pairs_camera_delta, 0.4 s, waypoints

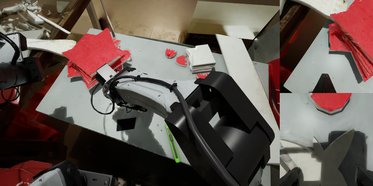R -10 33 604, 20 16 97, 95 19 -23, 66. L -323 -73 482, -11 -24 96, 97 -23 6, 0. Camera 566, -7 -48 -87

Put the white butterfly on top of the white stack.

R: position x=-4 y=-2 z=+9 rotation rx=+0.9 ry=-0.8 rz=+0.4 grip=-1 | L: position x=+0 y=+0 z=+0 rotation rx=+0.0 ry=+0.0 rz=+0.1
